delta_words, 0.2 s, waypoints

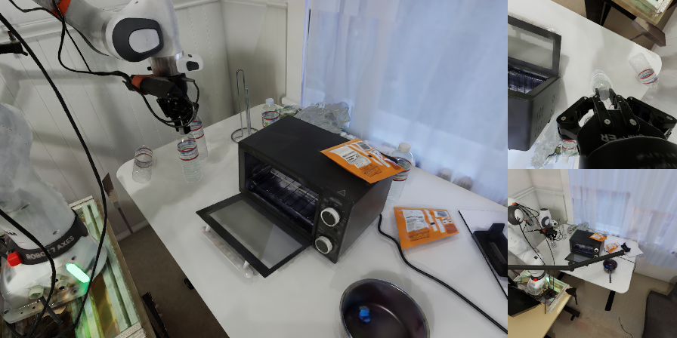R -238 415 735, -2 100 0, -87 -1 49, 28. Camera 632, -4 62 78, 100 6 0

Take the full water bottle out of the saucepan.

R right 5 down 21 away 2 tipright 1 close 28
